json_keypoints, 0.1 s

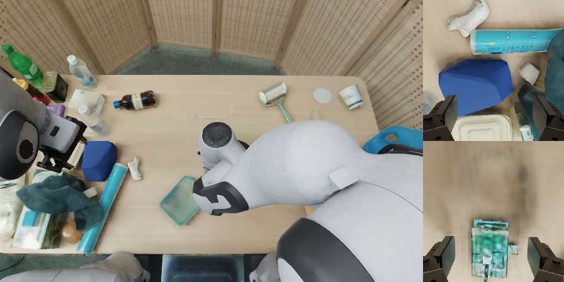R 337 -51 36, 1 -1 -100, -99 12 -1, 61. L 325 333 245, -1 1 -100, -95 30 1, 63. Camera 114 -36 884, 36 0 -93, 1 -100 0
{"right": {"points": [335.8, -49.4, 156.1, 377.6, -55.7, 36.7, 297.2, -45.6, 35.6]}, "left": {"points": [326.0, 332.0, 365.4, 285.0, 345.5, 246.0, 364.5, 320.1, 244.9]}}

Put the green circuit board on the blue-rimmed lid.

{"right": {"points": [339.0, -45.1, 146.1, 379.8, -50.4, 26.3, 299.5, -40.1, 25.9]}, "left": {"points": [326.1, 332.2, 365.6, 285.1, 345.5, 246.1, 364.5, 320.1, 245.2]}}
